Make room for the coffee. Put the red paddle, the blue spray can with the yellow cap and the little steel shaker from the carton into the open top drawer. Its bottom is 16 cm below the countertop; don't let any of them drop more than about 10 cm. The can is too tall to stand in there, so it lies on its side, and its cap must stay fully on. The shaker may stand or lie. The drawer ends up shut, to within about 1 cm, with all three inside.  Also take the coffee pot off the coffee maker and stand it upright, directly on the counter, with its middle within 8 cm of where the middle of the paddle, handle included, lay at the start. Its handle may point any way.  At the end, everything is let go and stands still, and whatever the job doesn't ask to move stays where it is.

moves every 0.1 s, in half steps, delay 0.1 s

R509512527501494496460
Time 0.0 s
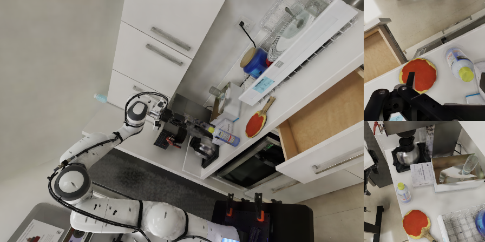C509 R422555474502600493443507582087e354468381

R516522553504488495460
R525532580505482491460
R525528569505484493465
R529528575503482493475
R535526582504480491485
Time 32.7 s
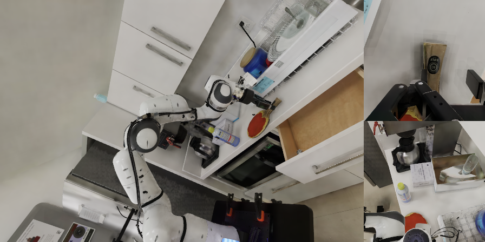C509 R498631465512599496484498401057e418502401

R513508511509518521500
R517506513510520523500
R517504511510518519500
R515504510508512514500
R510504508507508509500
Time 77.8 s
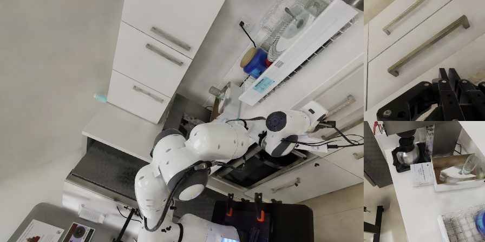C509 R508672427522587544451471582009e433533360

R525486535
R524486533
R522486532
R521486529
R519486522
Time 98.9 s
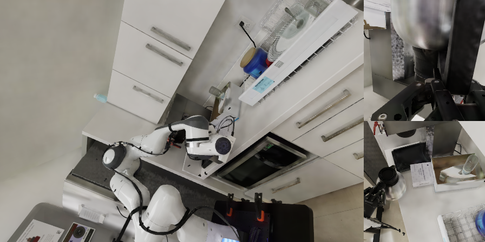C509 R410587481462513591408500461024e356496441

R569462464509510499490
R574466464507510498490
R582466459507512498490
R570462469509510499490e540522513
R574462468510512497490e544524513
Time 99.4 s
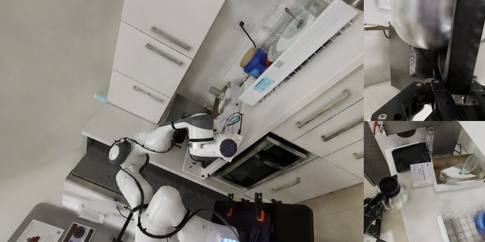C509 R422587472470513595405500470024e364501444

R580464470510512497490
R589468470508516497490
R579468479507514498490
R587468486509516499490e543522506
R593470491511518500490e544524504
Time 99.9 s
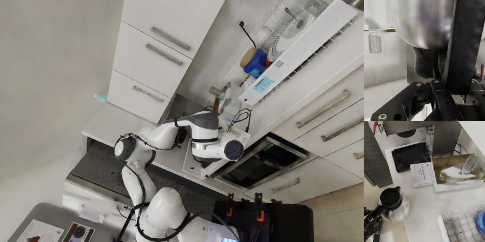C509 R434587464479515597402500479024e372505446

R604474492511520498490
R587476497510516497490
R591480507510516497490
R599482516510520497490
R610486525510524497490e529512496
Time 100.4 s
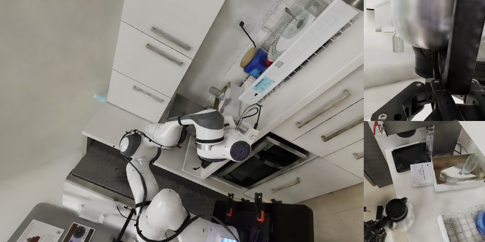C509 R448588461490514599401500490024e379509446

R596486524510520497490e520508497
R597492526508520497490
R600500530507522498490
R606502532507524498490
R596496530508520497490
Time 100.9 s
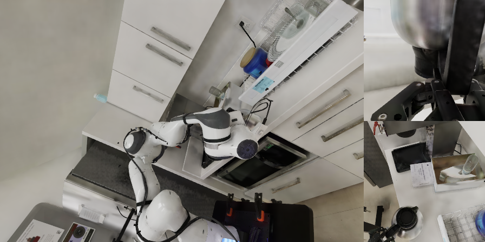C509 R462593463502513599400500502024e384512446

R577496527508516497490
R564498522508512497490
R550492519508510497490
R543500516506508496490
R537508514503508497490
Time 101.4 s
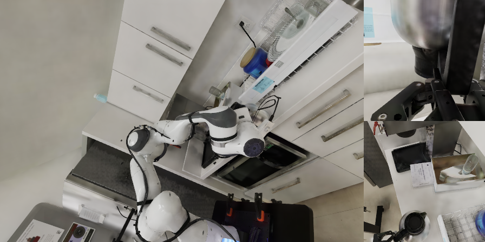C509 R468596465507511599400500507024e387514446

R535512515503508497490
R531512514501506496490
R527516513500506496490
R525520512500504496490
R525524512498504495490
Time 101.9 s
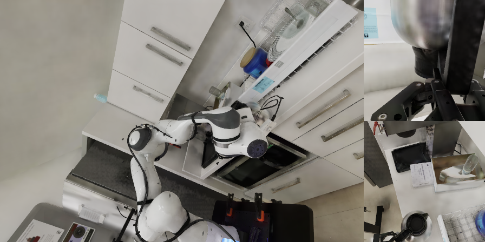C509 R470597466508509599400500509024e389514445

R524524511498504495490
R522526510495504496490
R519526512495502496490
R519524512495502496490
R519524512495502496490
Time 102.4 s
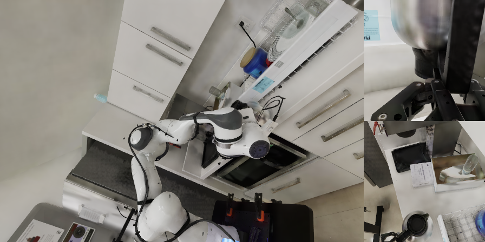C509 R471599466509508599400500509024e390515445

R517522511495502496532e497526514
R518522509495504496532e497524514
R518522509495504496532
R515520510495502496524
R514518509497502497515
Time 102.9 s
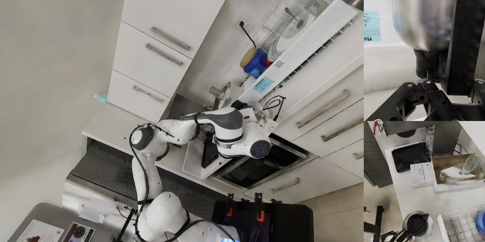C509 R471600466509508599400500509050e390516446

R514516509497502497505
R514514509
R512514509
R512512507
R512512507
R512512507
R512512507
R512512507
R510512508
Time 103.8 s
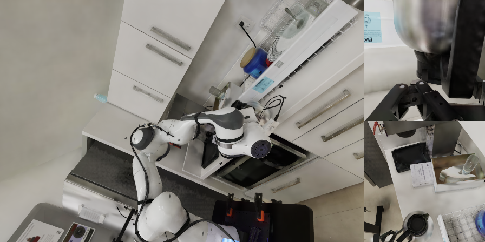C509 R472600466510508599400501509055e390517446

R508512507
R505510504
R505506504
R504504501
R503502503
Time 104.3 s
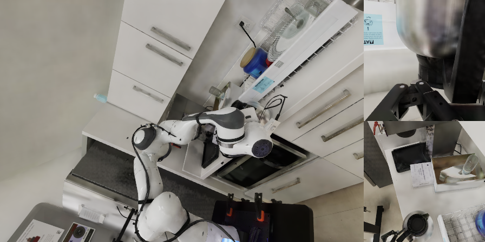C509 R472601467509509599400502509055e390519447

R503502503
R503502503
R503502503
R504502501
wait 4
R497488475497502501532
R490476449497502501532
R486468430497502501529
R478438419499500502520
